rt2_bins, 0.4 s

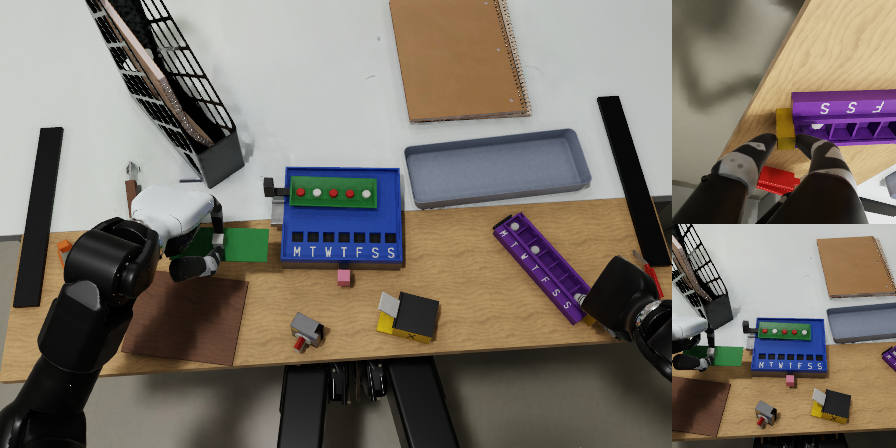R 381 -320 29, 22 -22 -95, 82 57 6, 14, tips 6 56 209, 13 87 202, -3 54 137, -25 64 135, -47 75 135. L 461 207 109, 0 -49 -87, 100 0 0, 14, tips 9 59 193, 17 127 184, 25 88 133, 47 95 126, 69 106 120. Camera 119 51 891, 42 0 -91, -1 -100 0

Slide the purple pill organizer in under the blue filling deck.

0 128 128 128 128 128 128 255 128 128 128 128 128 128 128 128 128 128 128 128 128 128 128 110 153 109 126 128 128 255 128 128 128 128 128 128 128 128 128 128 128 128 128 128 128
